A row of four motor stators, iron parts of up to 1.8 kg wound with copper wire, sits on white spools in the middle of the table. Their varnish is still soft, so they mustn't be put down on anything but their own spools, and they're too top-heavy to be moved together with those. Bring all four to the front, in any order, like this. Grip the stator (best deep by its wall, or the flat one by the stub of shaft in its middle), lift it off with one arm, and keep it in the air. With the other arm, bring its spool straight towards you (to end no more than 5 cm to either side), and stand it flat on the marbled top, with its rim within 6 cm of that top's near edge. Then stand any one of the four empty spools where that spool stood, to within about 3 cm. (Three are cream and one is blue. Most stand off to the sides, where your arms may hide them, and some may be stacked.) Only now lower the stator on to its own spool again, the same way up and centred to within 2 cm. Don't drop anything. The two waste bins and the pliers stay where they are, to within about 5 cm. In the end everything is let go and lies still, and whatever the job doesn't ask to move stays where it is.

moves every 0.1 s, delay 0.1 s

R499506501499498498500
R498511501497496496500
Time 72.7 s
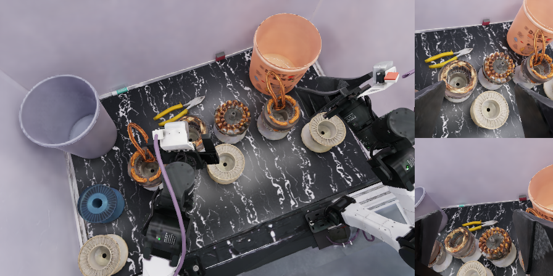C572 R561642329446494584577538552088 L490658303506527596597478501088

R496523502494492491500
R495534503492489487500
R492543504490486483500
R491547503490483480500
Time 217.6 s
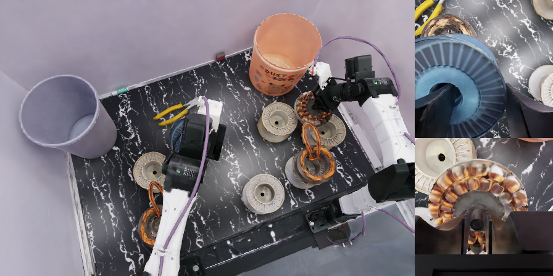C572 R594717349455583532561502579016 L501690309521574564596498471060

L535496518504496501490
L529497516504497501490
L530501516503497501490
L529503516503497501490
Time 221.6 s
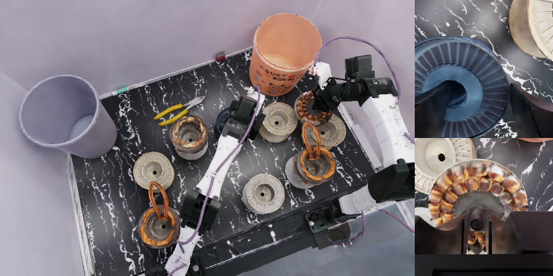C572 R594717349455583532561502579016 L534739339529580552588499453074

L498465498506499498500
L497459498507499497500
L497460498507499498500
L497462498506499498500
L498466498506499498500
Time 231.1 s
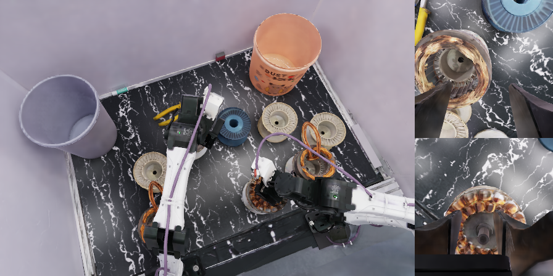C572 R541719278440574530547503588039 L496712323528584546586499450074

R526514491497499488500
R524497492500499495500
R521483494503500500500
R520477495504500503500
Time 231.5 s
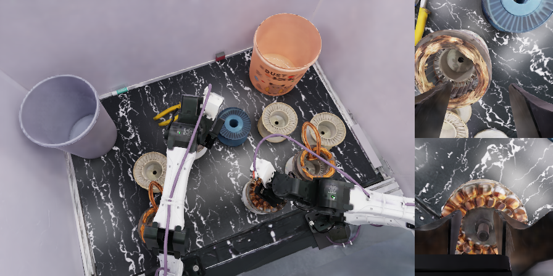C572 R543719276441575529546502589039 L496712323528584546586499450074

R518477497504501503500
R516487499
R515496499501501496500
R515503499500501494500
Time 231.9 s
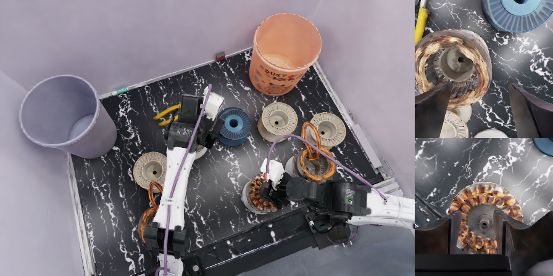C572 R543712276435569532546502589039 L496712323528584546586499450074

R515504499500501494500
R515504499500501494500
R515504498500501494500
R513504498500501494500
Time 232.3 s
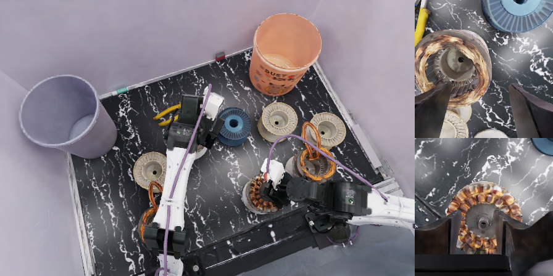C572 R545713276436570532546501589039 L496712323528584547586499450074

R511503498499501496500
R507502499499501497500
R505502500
R502501500
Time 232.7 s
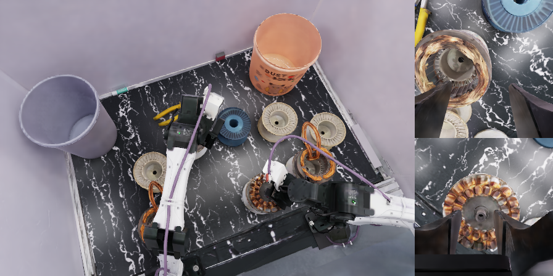C572 R547713275439572532547500588039 L496712323528584547586499450074

hold
hold
R498500501
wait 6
L500505501
L500509501499500501500
L500518501497500502500
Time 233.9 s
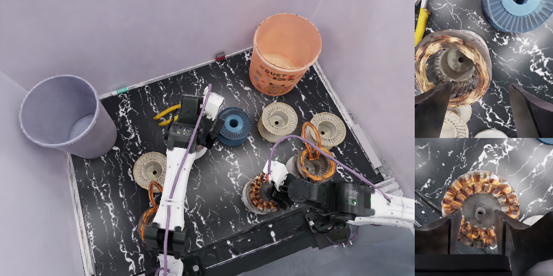C572 R548713275439573532547500588039 L496712323528584547586500450074

L500526500495500503500
L500533500494500503500
L499538500493500504500
L499542500492500504500
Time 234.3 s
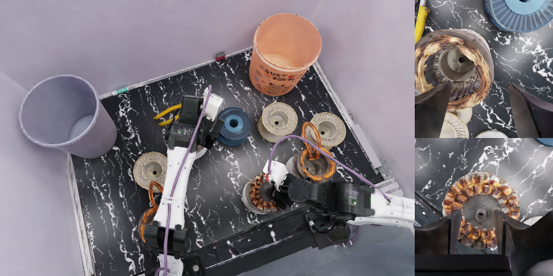C572 R547713275439572532547500588039 L495717323526586545587500450074

L500544501492500504500
L501547501491500504500
L502551501490500504500
L502551501490501504500
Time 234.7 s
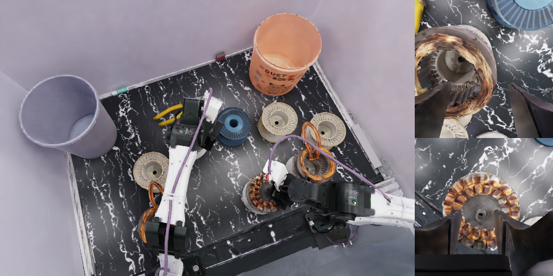C572 R547713275439572532547500588039 L495722323523587543587501451074

L502548500490501504500
L501541499491501504500
L501535498492501503500
L501532497493501503500
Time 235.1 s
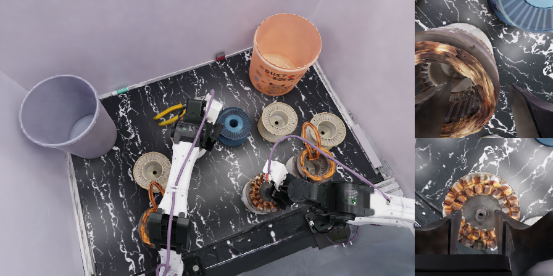C572 R547713275439572532547500588039 L495729324522589539587501451074

L501531496493501503500
L501529496493501502489
L502528496493501502489
L501527496493501502491
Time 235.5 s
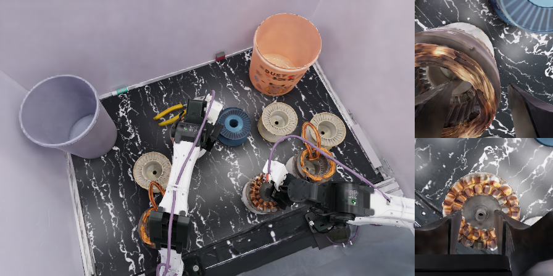C572 R547713275439572532547500588039 L495730324521590539587501451063

L501527496493501502500
L501526496493501502500
L501526496493501502500
L501524496494501502460
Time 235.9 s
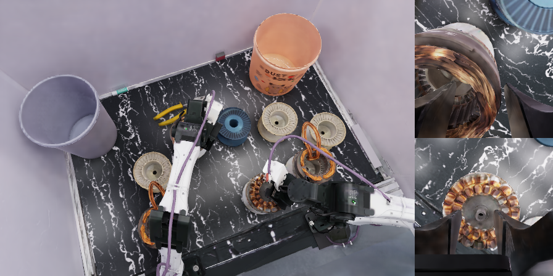C572 R547713275439572532547500588039 L495732324520591537587500451062

L501516496496501501460
L500505498499500500460
L496501500500500502465
L496501500500500502465
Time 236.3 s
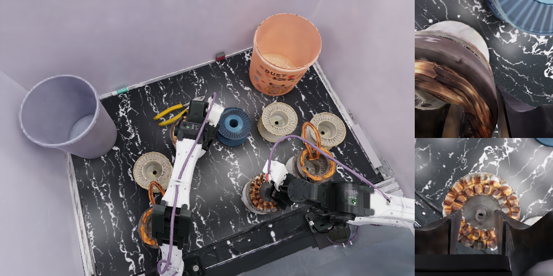C572 R547713275439572532547500588039 L496736323522592533587497450036

L496501500500500502465
L496496500
L497490500
L497481500
L497472500
L497467500
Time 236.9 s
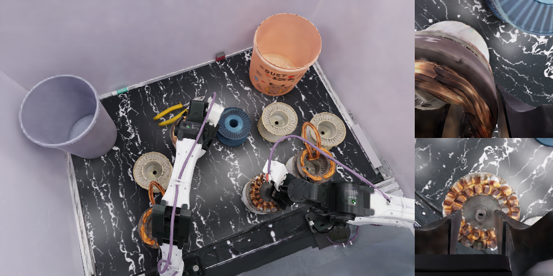C572 R547713275439572532547500588039 L496736323522592531587496450036

L497463500
L497464500503500501490
L497464500505500501490
L497465500506500501490
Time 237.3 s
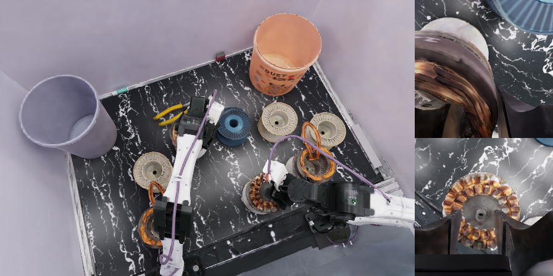C572 R547713275439572532547500588039 L496735323521594528586495450036

L497465500506499501490
L497465500506499501490
L497465500506499501490
L498465502507499501490
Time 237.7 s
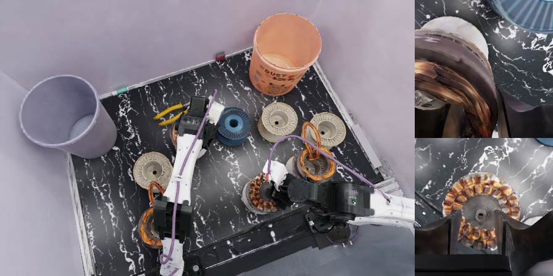C572 R547713275439572532547500588039 L496735321521594526586495450035

L499467506508499500490
L500468512511500499490
L502469518514500498490
L503472522515500498490
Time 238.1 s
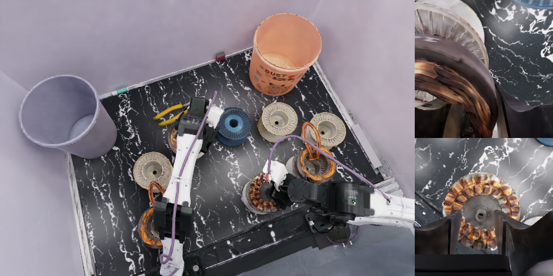C572 R547713275439572532547500588039 L495733318519596521587494450035

L503475520514500498490
L502478517512500498490
L502481514510500498490
L501483510508500499490
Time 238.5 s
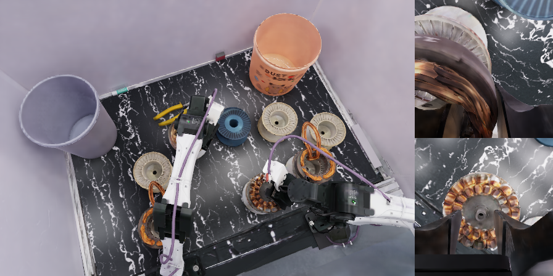C572 R547713275439572532547500588039 L495731321520594526587496450035

L501485507507500499490
L500487505506500499490
L500490503504500499490
L500496502
